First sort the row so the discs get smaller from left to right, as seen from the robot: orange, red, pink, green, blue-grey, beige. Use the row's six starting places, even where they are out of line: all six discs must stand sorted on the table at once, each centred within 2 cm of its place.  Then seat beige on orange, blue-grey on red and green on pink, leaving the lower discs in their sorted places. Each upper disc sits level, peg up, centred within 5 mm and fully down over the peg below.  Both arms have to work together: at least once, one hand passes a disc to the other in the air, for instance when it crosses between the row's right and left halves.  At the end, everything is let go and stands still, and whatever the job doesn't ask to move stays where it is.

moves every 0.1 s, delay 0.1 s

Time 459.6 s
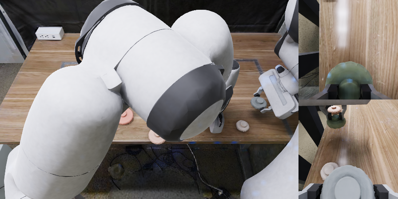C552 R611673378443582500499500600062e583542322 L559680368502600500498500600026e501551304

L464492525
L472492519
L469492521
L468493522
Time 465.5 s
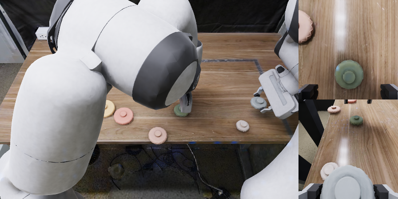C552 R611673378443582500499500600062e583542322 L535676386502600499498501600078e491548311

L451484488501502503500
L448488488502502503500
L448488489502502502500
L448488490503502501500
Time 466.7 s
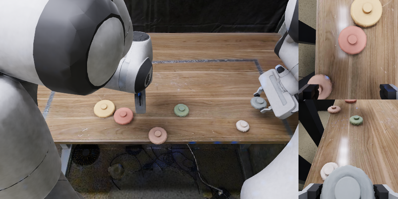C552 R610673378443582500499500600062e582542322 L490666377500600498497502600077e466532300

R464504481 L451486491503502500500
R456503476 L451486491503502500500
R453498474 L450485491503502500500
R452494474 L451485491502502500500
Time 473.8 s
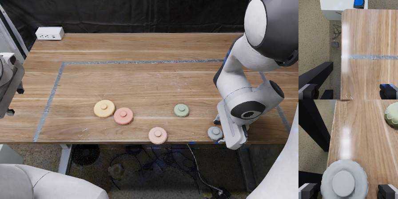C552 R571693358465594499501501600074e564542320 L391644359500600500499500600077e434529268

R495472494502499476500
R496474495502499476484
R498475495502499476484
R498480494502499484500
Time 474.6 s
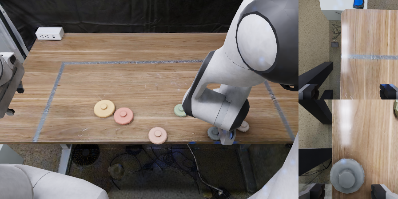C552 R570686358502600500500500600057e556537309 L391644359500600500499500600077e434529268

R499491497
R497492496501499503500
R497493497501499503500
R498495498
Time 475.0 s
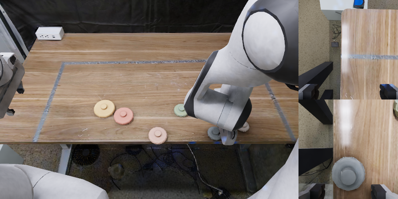C552 R570684357501600500500500600057e558536307 L392644359500600500499500600077e434529268

R499497500
hold
R500502501
R500503501
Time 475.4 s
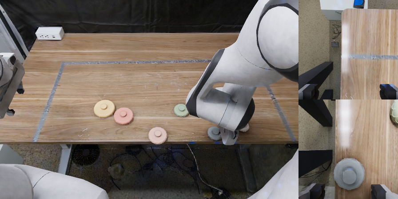C552 R569683357499600501500499600057e560535306 L392644359500600500499500600077e434529268

R501503501
R502503501
R502503501
R502503501
R502503501
R502503501
R502503501
R502503501
R501503501
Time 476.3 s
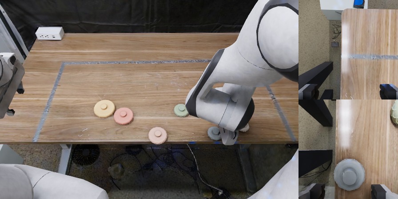C552 R569683356499600501499499600057e560535306 L392644359500600500499500600077e434529268

R501502501
R500501502
R499501503
R498500503
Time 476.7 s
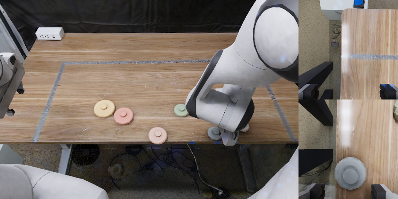C552 R570684356500600500499500600057e560535306 L392644359500600500499500600077e434529268

R499500502
hold
hold
hold
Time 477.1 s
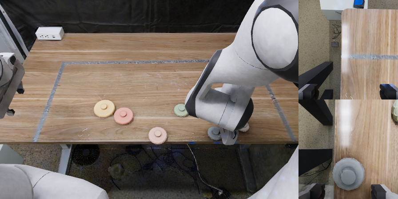C552 R570684357500600501499499600057e559535307 L392644359500600500499500600077e434529268

hold
R499507500
R499513500
R499516501
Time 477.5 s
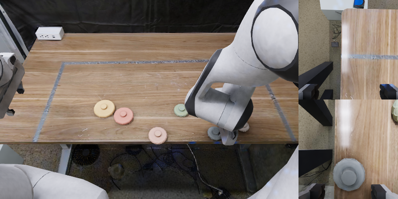C552 R569684356499600501499499600057e559536308 L392644359500600500499500600077e434529268

R501515502
R502514503
R502512503
R501510503
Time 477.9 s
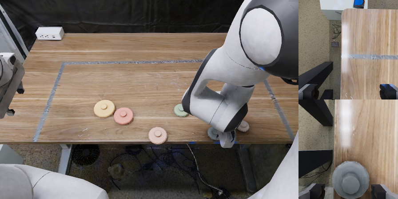C552 R569689356499600500499500600057e557539313 L392644359500600500499500600077e434529268

R501508504
R501507504
R501508504
R502506504
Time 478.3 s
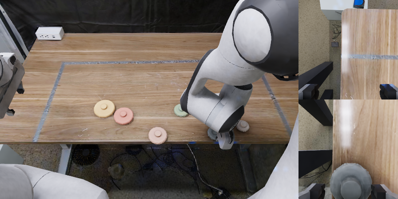C552 R569691356499600500499500600057e557541316 L392644359500600500499500600077e434529268

R502504504
R502501504
R502499504
R501498504
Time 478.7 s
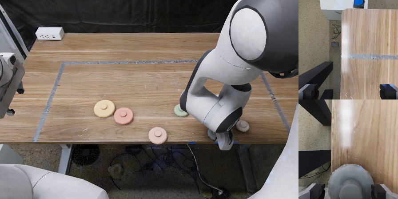C552 R569693356499600499499501600057e557542318 L392644359500600500499500600077e434529268

R501498503
R501499502
hold
hold
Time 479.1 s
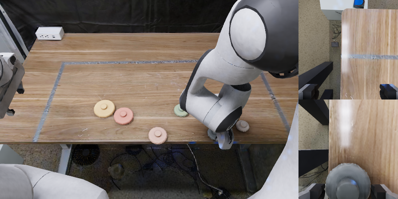C552 R569693357500600500499500600057e557542318 L392644359500600500499500600077e434529268

hold
R500499500500500500460
R500499500500500500460
R500499500500500500460
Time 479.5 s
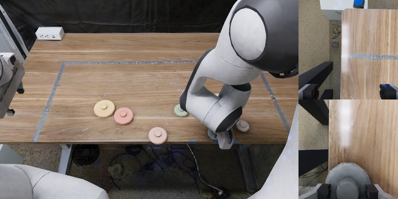C552 R569693357500600500499500600026e557542318 L392644359500600500499500600077e434529268

R500499500500500500475
R500499500500500500475
R500499500500500500475
R500490500
R500480500
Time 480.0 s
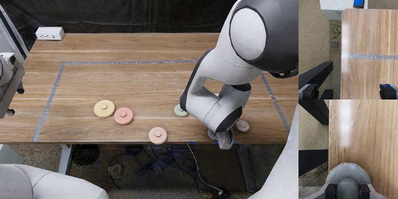C552 R569693357500600500499500600026e556542318 L392644359500600500499500600077e434529268

R492465500
R480452496
R462456493499502504490
R448467489499502506490
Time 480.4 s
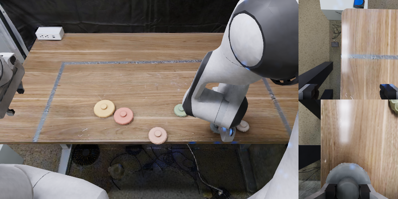C552 R570686363506600501498499600026e555539312 L392644359500600500499500600077e434529268

R445480488498501506490
R448490492497500504490
R452496496497500502490
R455497500497501502490
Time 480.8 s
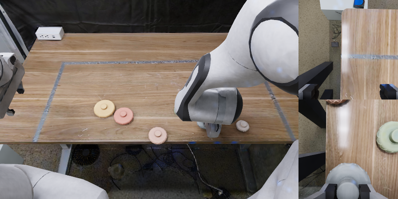C552 R555680362501600502499498600026e556534302 L392644359500600500499500600077e434529268

R453498504
R452500505
R454502506
R454505507498500498490
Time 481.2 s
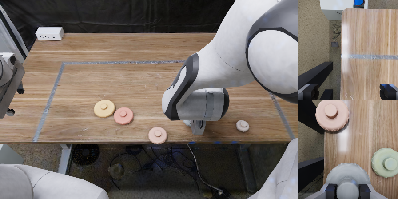C552 R539677365497600502499498600026e553535301 L392644359500600500499500600077e434529268

R454507507498500497490
R455507507498500497490
R454507508498500497490
R453507508498501497490
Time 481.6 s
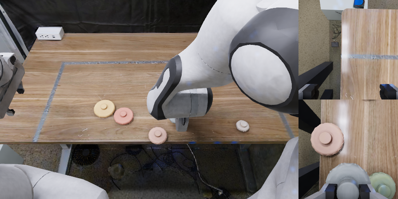C552 R525678368497600502499498600026e547537301 L392644359500600500499500600077e434529268

R455507508498501497490
R455506508498501497490
R454506509498500497490
R455506509498500497490
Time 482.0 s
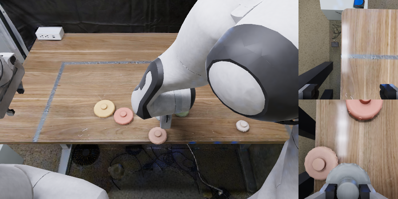C552 R512678371497600502499498600026e541540301 L392644359500600500499500600077e434529268

R454506509498501497490
R453506509498501497490
R455505509498501496490
R454507509499500496490
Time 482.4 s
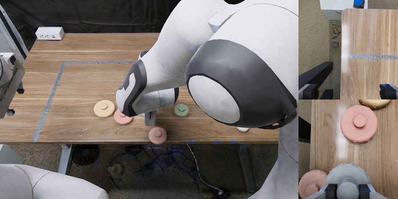C552 R498678374497600501499499600026e535544302 L392644359500600500499500600077e434529268

R454509510499501497490
R457510509499501497490
R469510507499501497490
R474511506499501497490
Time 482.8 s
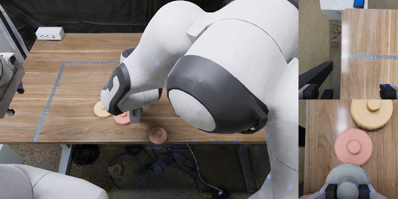C552 R485679377497600501499499600026e529549304 L392644359500600500499500600077e434529268

R479511505499501497490
R480510503499501497490
R482509503499501497490
R484508502499501497490
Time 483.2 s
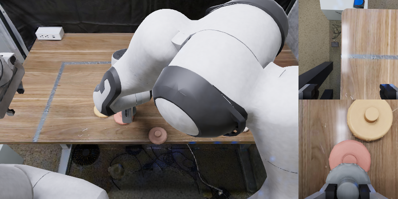C552 R480682378498600501499499600026e525552305 L392644359500600500499500600077e434529268

R487507502499501497490
R488506502
R489505501
R490505501
